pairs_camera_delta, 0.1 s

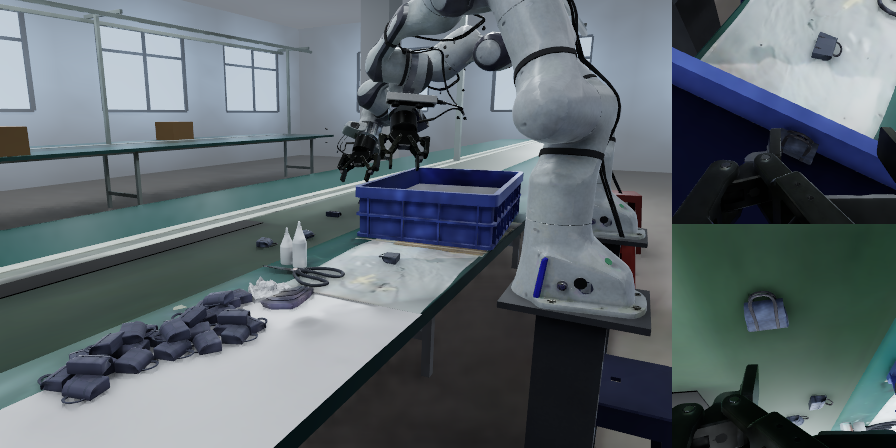R 60 -143 1672, -28 90 -34, 84 6 -54, 88. L 181 -153 1313, -5 88 -48, -100 -6 -1, 66. Camera 335, 0 -98 -22

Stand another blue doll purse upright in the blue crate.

R: position x=-39 y=+35 z=+3 rotation rx=-3.1 ry=-8.0 rz=+3.9 | L: position x=-32 y=+4 z=-53 rotation rx=+4.5 ry=-17.8 rz=-6.9 grip=-1
